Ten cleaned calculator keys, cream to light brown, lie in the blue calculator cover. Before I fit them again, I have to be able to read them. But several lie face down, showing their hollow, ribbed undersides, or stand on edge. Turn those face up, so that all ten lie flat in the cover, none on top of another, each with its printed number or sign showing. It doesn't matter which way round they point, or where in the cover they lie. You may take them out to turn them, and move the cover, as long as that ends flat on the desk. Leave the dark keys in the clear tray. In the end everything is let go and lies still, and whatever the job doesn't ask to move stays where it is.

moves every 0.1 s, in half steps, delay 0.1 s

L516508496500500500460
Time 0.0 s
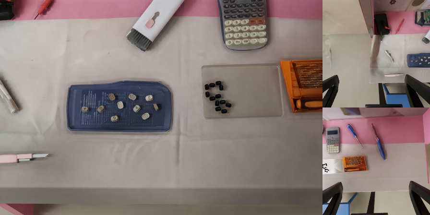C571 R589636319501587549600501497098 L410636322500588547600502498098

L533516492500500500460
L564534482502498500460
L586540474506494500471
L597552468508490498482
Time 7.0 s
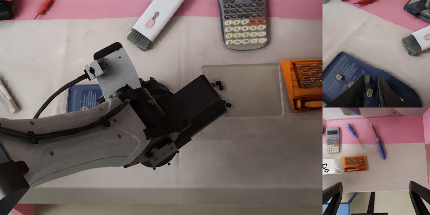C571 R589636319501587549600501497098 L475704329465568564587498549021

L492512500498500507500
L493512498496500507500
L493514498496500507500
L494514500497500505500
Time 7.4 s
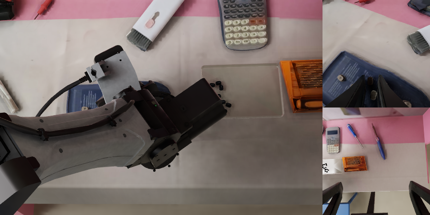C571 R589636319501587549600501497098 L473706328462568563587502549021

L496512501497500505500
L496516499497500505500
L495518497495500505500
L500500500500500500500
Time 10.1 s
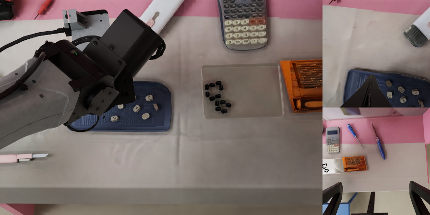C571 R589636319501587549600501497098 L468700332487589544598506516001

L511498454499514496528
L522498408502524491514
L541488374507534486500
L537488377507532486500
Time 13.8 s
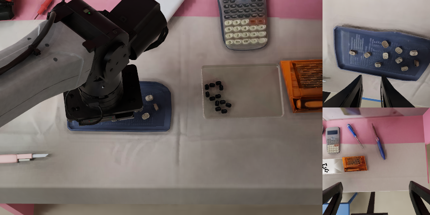C571 R589636319501587549600501497098 L473701319496600495598505518028

L538516521454492472500
L531518515468496479500
L522514505478498487500
L516514504485500489500
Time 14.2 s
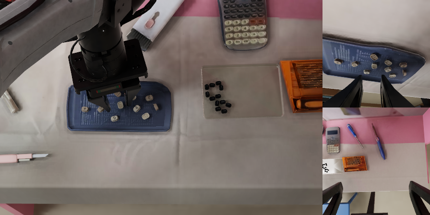C571 R589636319501587549600501497098 L477703322506596471597501524028

L509510504490500492500
L505508505492500494500
L504508507493500496500
L502508508493500496500
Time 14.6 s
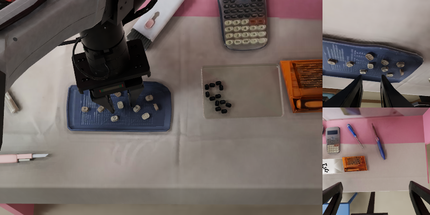C571 R589636319501587549600501497098 L478704322508595470597500525028

L502508508493500496500
L502510508493500496500
L502510508495500495500
L502510508495500495500
L501510506495500497500
L501510506495500497500
L501510506495500497500
L501510506495500495500
L501510506495500497500
L501508506495500497500
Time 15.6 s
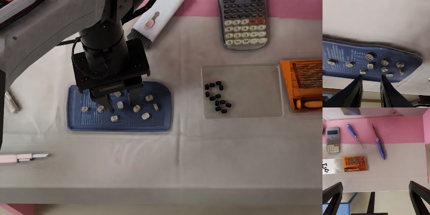C571 R589636319501587549600501497098 L478704322508595469597500525028

L503508505495502497500
L503508505
L503506505
L503506505
L503506505
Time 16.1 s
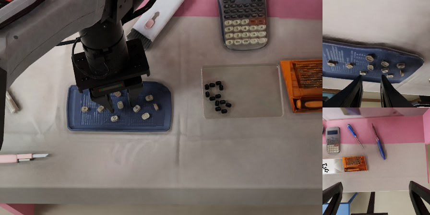C571 R589636319501587549600501497098 L478704322508595469597500524029

L503506505
L503504505
L503504505
L501504504
L501504504
L500504502
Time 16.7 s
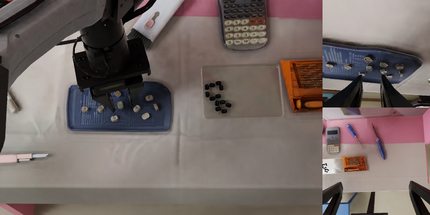C571 R589636319501587549600501497098 L478704323509594468597499524029

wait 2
L497504505498500500488
L494508510500500502488
L494512508499500504493
L493516504
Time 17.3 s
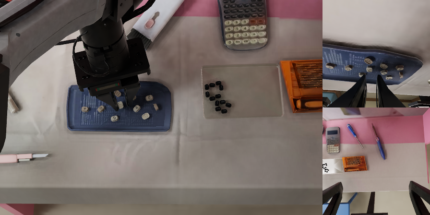C571 R589636319501587549600501497098 L478705323509594468597499524017

L495516503
L494518501497502505500
L492522500495502505500
L494522500495502505500
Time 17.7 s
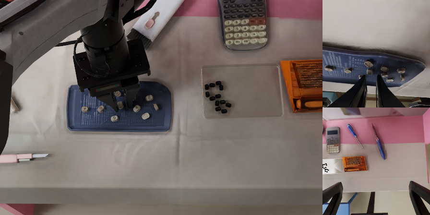C571 R589636319501587549600501497098 L478706323508594467597501524017

L494520501
L494518501497500505500
L492520500497500505500
L492524500495500505500
L500500500500500500500
hold
L500498500
hold
L500500500500500500488
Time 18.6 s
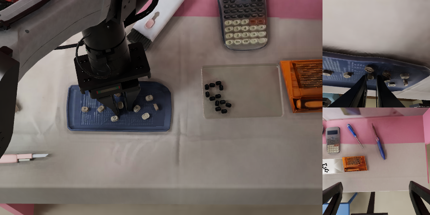C571 R589636319501587549600501497098 L477708322507593465597502524017

L500500500500500500488
hold
hold
hold
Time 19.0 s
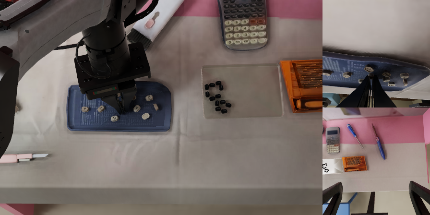C571 R589636319501587549600501497098 L478708322507593465597502524006

hold
L501472506507500496505
L507446513516500492500
L508432515520500489500
L508422516521500486500
L505438511532504494500
L501460506540506502500
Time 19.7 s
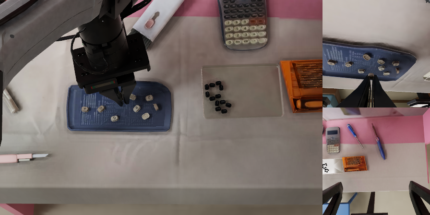C571 R589636319501587549600501497098 L479701324511595471597496524006

L493478496567512512500
L490486486590516521500
L481484482607516523500
L469480491613512523500
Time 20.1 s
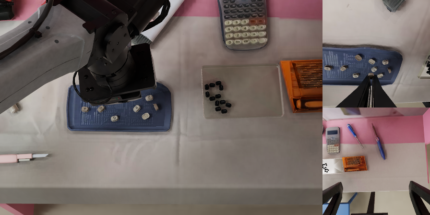C571 R589636319501587549600501497098 L483699324512598517599487508006

L456486499616508518500
L451492504615508517500
L444508499594508522500
L439522497573506527500
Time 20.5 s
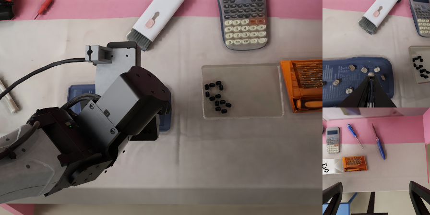C571 R589636319501587549600501497098 L483699324519569570598483490006

L445534495545502532500
L452548489523502535500
L462548489508500531500
L473534490504500524500
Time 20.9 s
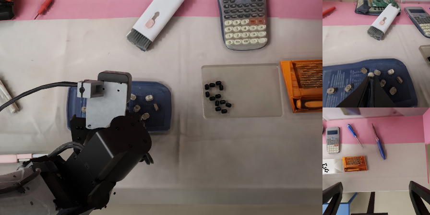C571 R589636319501587549600501497098 L477705324514557581599496486006

L482516492503500514514
L488508493502500510511
L488506493502500508506
L490506492501500506500
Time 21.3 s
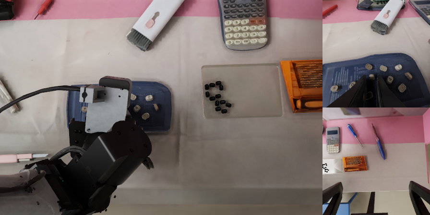C571 R589636319501587549600501497098 L476706324512557582599499486018

L490506492501500506500
L490506492501500506500
L495480497508500498500
L502452500512500491500
L500450500496500493512
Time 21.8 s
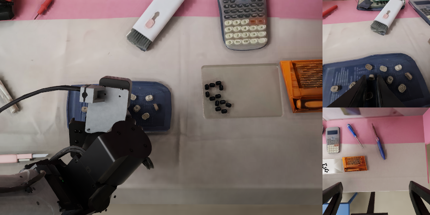C571 R589636319501587549600501497098 L476705324513556582599498486017

L500454498481500499511
L510466506447502501506
L520466514423500497500
L531464517409498490500
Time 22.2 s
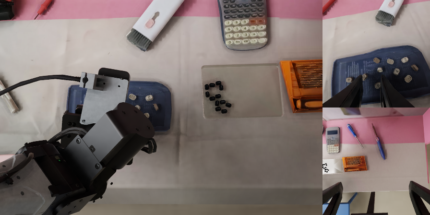C571 R589636319501587549600501497098 L472703322503574567599509485028

L543476514402500487500
L541498506397500491500
L540506502393502492500
L540508502411504489500
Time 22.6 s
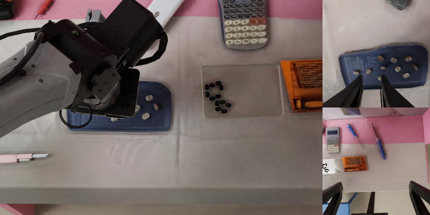C571 R589636319501587549600501497098 L472700324494599514599507488028

L538510505431504486500
L531510500454506489500
L525512500471504491500
L516510500484504492500
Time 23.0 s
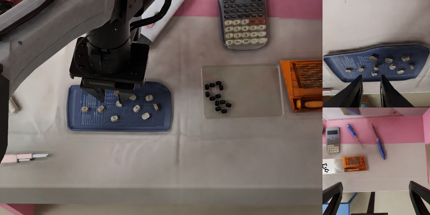C571 R589636319501587549600501497098 L475702325494597476599503486028

L508508500490502494500
L504504501495500495500
hold
hold
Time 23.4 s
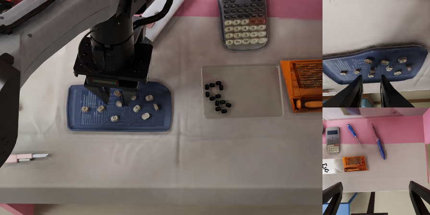C571 R589636319501587549600501497098 L476703324496596471599500485028

hold
L504506501496500499490
L504512501496500499490
L504514501498500499494
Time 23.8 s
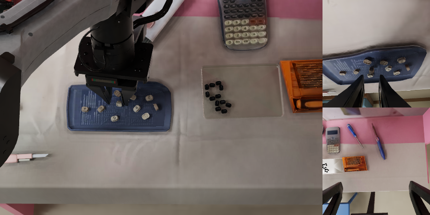C571 R589636319501587549600501497098 L476704324496595470599499485021

L502514500496500499500
L502516500
L502516500496500501500
L500516498
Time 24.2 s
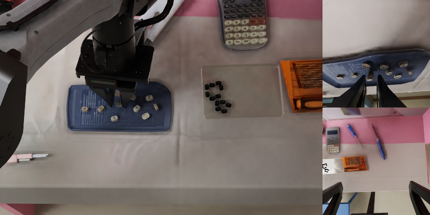C571 R589636319501587549600501497098 L476706324496595468599499485019

L500518498497500503500
L500516498
L500520498497500503500
L500518498497500503500
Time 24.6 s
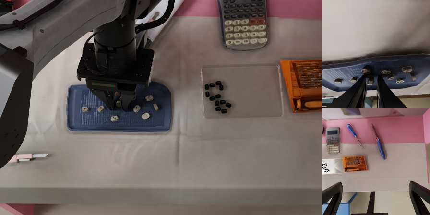C571 R589636319501587549600501497098 L476708323495594466599500486018

L500518498
L500500500500500500500
hold
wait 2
L500500500500500500487
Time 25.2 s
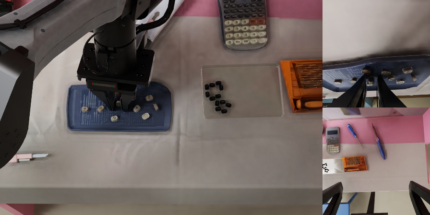C571 R589636319501587549600501497098 L476708323494594465599500486018

L500502500500500500487
hold
hold
hold
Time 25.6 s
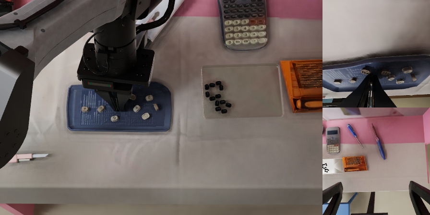C571 R589636319501587549600501497098 L476708323495594465599500486006

hold
L503474505507500496500
L507446513514500490500
L508434515517500487500
L510420516521500486500
L503430514533500485500
L497448511542498487500
L478466501567496489500
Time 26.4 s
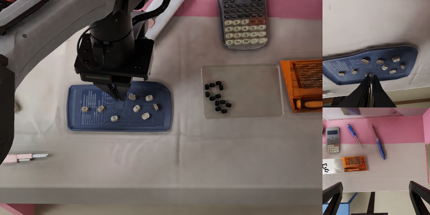C571 R589636319501587549600501497098 L478701327503598479599493485006

L462476495589492492500
L450474490599488494500
L444474491602484495500
L437488495602480497500
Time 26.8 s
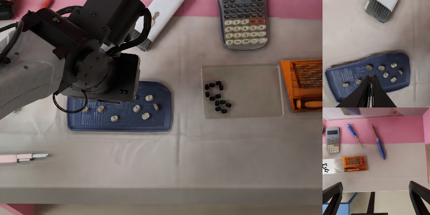C571 R589636319501587549600501497098 L476699328516595527598489482006

L431500495600480498500
L430518491578482505500
L431534488557484515500
L446542489532488521500
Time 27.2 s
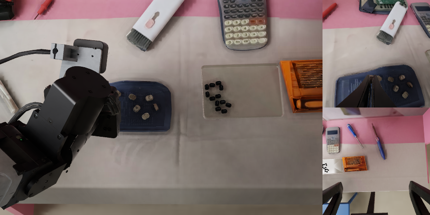C571 R589636319501587549600501497098 L470699330521565573598488483006

L455554484515492525500
L465546484503494522500
L473532484500496516500
L483516488502498510511
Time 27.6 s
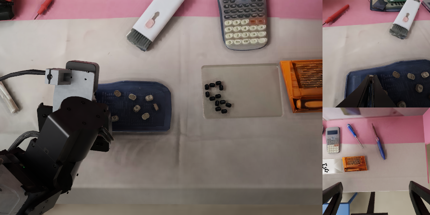C571 R589636319501587549600501497098 L465706329512560579599498486006

L487508491504498507511
L489506490501500506507
L491504490501500506500
L491504490
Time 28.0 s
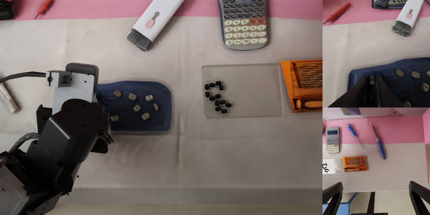C571 R589636319501587549600501497098 L465707329512560579599499486016

L491504490
L494484493506498499500
L499464496511498495500
L500456498513498493500
L500456498513498493500
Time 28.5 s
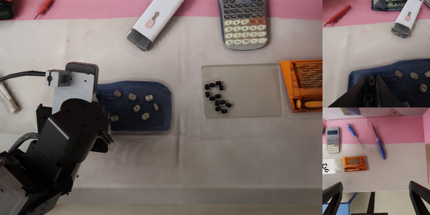C571 R589636319501587549600501497098 L465705329513558580599498485016

L501472496505482497513
L505482495498468499513
L522476505496430491506
L535468518496398484500
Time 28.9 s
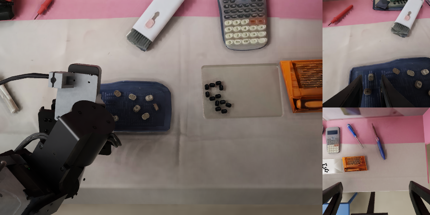C571 R589636319501587549600501497098 L466704327504563578600503492028

L543466524504376476500
L552458534518364465500
L549468533526378463500
L550484527528394462500
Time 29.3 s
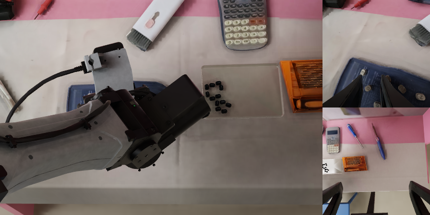C571 R589636319501587549600501497098 L471702328457570556587515548029

L540500519529424468500
L525510508525450475500
L513508501516470484500
L508504500510482491500
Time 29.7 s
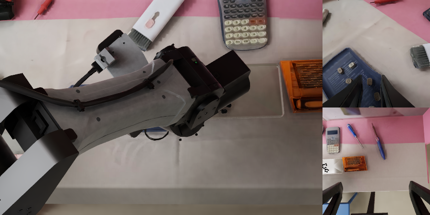C571 R589636319501587549600501497098 L476704330448571548569502572029

L506500499507490496500
L504498501507494496500
L502496500506496499500
L502496500
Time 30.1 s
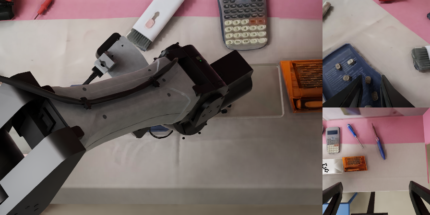C571 R589636319501587549600501497098 L476704330447571547565499576029

L502496500
L502496500
L502496500
L502494500
L502494500
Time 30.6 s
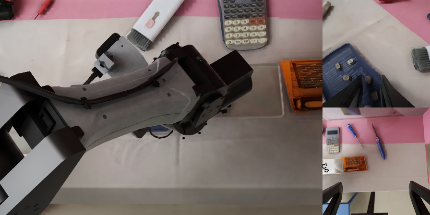C571 R589636319501587549600501497098 L476704330447571547565499576029

L502496501
L504496501
L504496501
L502496501
L502496500
L502496500
L502494500
L502496500
L502496500
L502496500
L502496500
L502496500
L502496501
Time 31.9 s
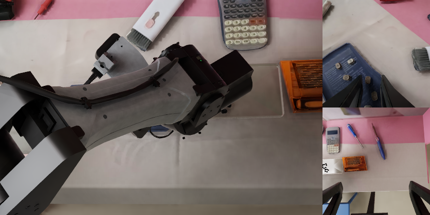C571 R589636319501587549600501497098 L476704330447571546564498576029

L502496501
L502496501
L502496501
L502496501
L501498498498502500489
